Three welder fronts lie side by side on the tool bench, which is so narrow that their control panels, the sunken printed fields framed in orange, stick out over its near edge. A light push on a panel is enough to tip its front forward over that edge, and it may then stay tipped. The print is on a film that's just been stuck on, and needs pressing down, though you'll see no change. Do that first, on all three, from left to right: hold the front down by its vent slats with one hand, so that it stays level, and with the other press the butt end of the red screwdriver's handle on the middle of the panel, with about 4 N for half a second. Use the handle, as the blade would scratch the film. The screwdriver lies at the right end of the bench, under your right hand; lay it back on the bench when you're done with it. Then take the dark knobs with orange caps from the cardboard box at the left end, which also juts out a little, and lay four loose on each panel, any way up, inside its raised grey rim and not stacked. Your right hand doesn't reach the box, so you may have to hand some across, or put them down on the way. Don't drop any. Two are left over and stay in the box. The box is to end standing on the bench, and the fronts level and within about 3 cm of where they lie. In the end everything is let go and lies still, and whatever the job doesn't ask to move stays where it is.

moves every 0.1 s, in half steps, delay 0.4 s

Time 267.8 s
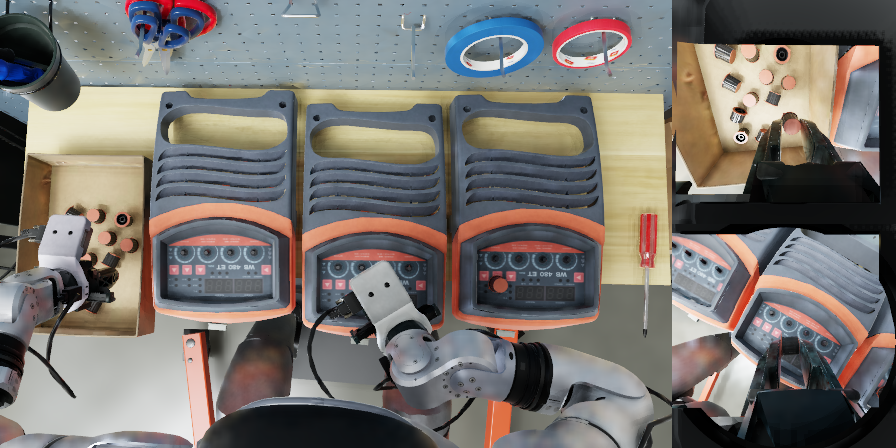C584 R512685250471583548585499553019e567642224 L419696255512598519599490491021e422621218

R528494506502490504500 L574474511512520491500e500494487
R530494507502492504500 L574484505510518493500e500506487
R532494507503490502500 L577492498509518494500
R534496508502492501500 L576496495506518495500
R534496508502490501500 L579498492506518495500
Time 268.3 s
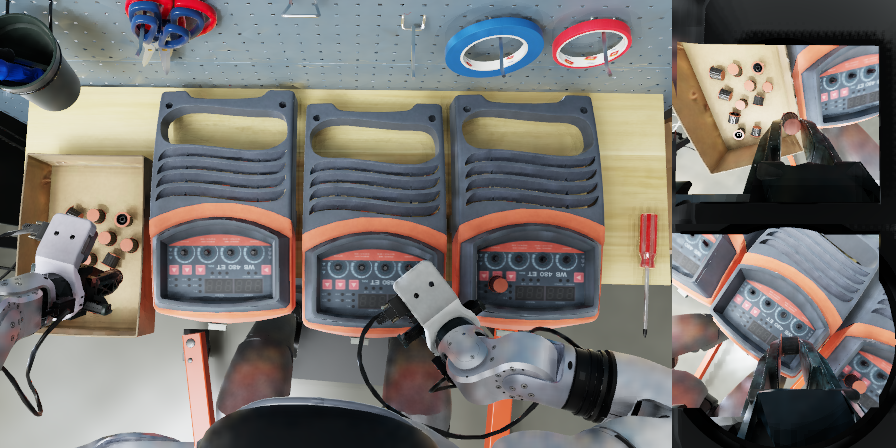C584 R525684249467584542578499562019e579628222 L429684255520595522595486473021e420610215

R538498509502490501500 L584500488504520495500
R540498510503492500500 L578500486504518495500
R537498510503492500500 L579500484504520495500
R543498510503492500500 L583502480504520495500
R540498510503492500500 L578500483504520495500
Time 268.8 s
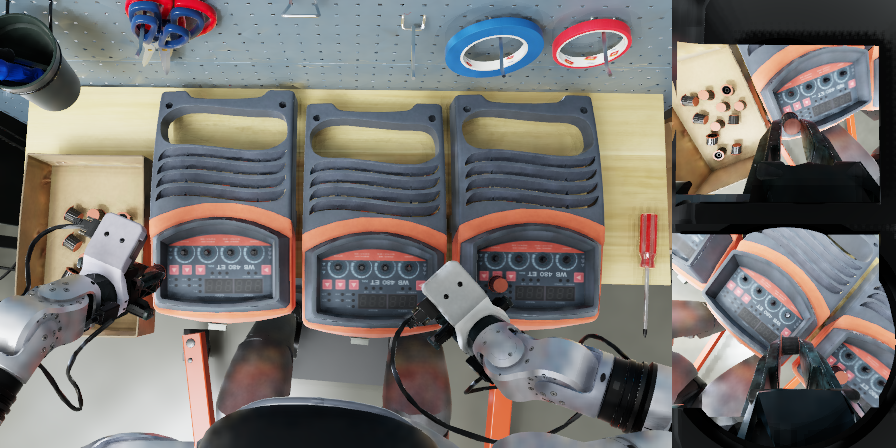C584 R532684248464585539574501567019e582620220 L443683256525593525591486461021e420612214

R542498511503490500500 L578502479502520497500
R544498511503490500500 L583502480502520497500
R546498509502492497500 L578502479502520497500
R543498510503492500500 L577502478502522497500
R546498509501490498500 L582500477502522497500
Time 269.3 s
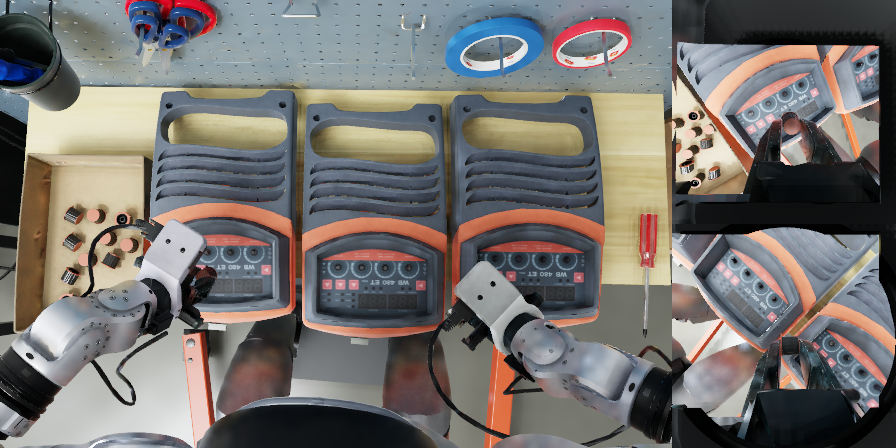C584 R541684248460585536569502573019e584611218 L460682255532591526584486448021e422620216

R547498508502490497500 L578500479502522497500
R545500506502492497500 L576500475502522497500
R545500506501494498500 L582500474501524496500
R542500507502494497500 L578498479502522494500
R542500507 L572500477502522497500
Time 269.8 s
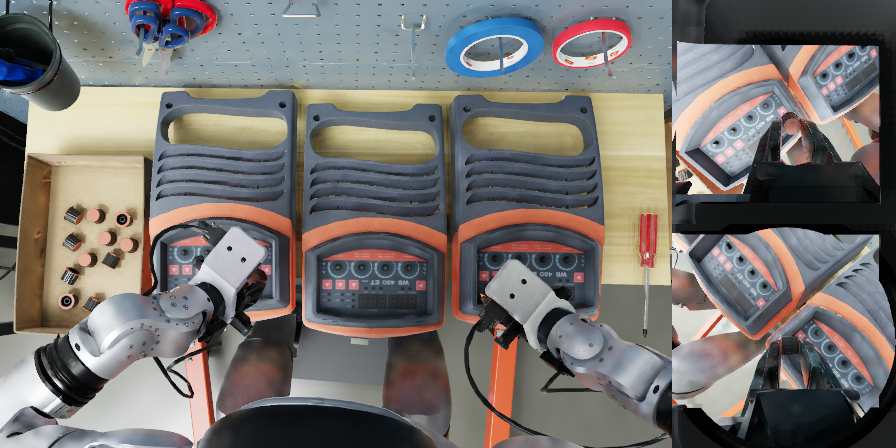C584 R549684249458585533564502577019e585606217 L476682254537589526577487437021e427630220

R541500506501496496500 L562502477501520498500
R541500506 L562500481504518498500
R534498505 L542500484501514498500
R529498504 L536498485501514498500
R529498504501500496500 L534498488501512498500
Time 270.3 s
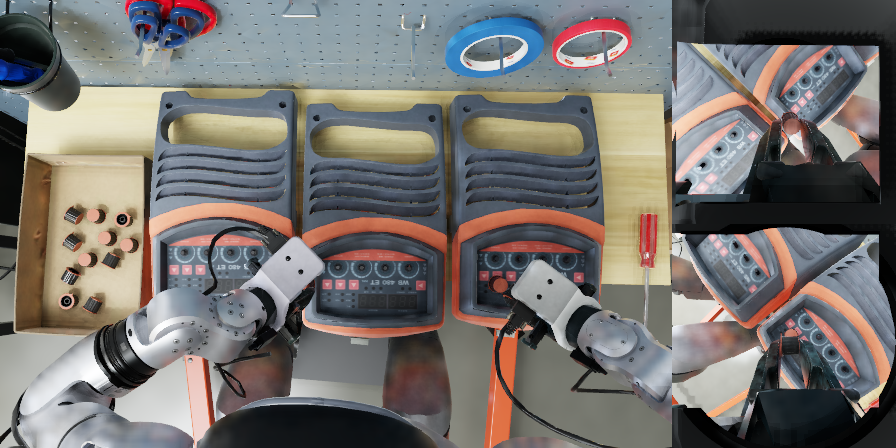C584 R556684249456584531559502580019e584604217 L493682252543587524566487426021e436640225

R528500506 L537496488502512497500
R528500506 L528498489501510498500
R525500506501498496500 L526496489501510498500
R524500505 L527496490502510497500
R524500505 L528496489502510497500
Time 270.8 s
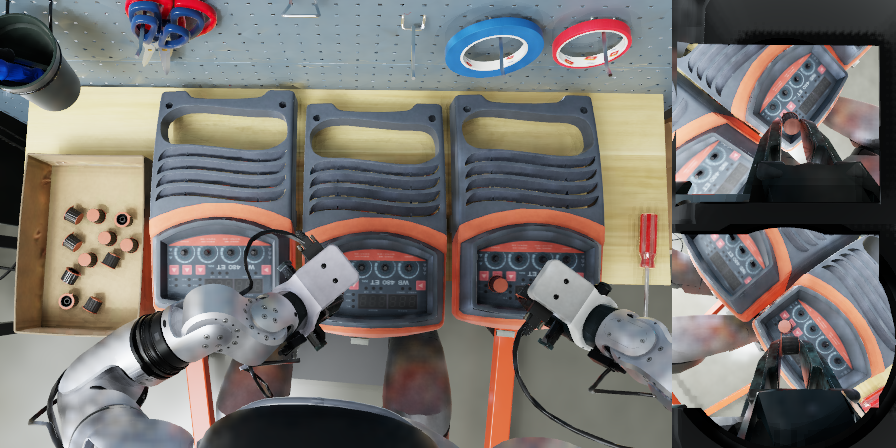C584 R559684248455584530558502581019e584603217 L500683250545587521561488422021e442643228

R521498506 L527496490502508497500
R519498504 L522494491502508497500
R516498505 L514494491501506498500
R515498506 L513494492
R514500505 L512494491
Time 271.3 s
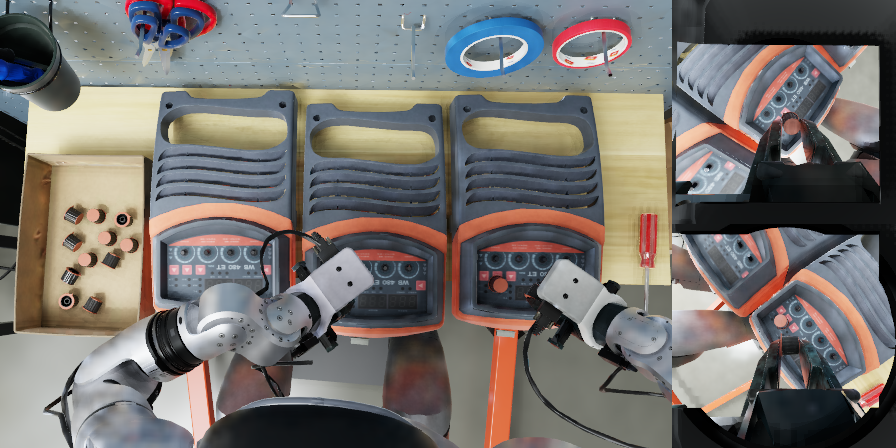C584 R562684249455585529557502582019e584603217 L504683250546586521558489419020e445645229

R515500506 L513494492501504496500
R516500505 L513492492501504496500
R515500506 L513492492501504496500
R514498505 L512494491500506497500
R514498505 L512494491501506496500
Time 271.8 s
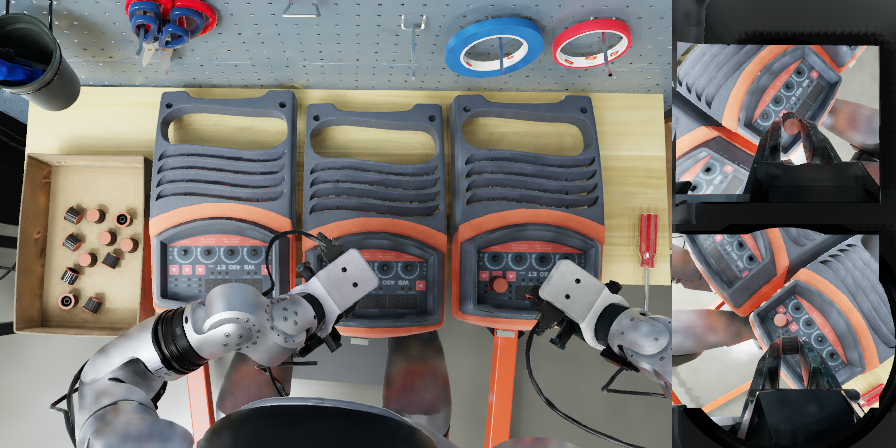C584 R562684248455584529557502582019e584603217 L504683250545587521558490419020e446645230

R515498506 L512494491501504496500
R515500506 L513492490501504496500
R515500506 L513492490498504496500
R515498506 L514492491498506496500
R514498505 L513492492501506496500
R514498505 L513492492501504496500
R515498506 L513492492
R515500506 L514492491499504494500
R516500505 L513492490499504494500
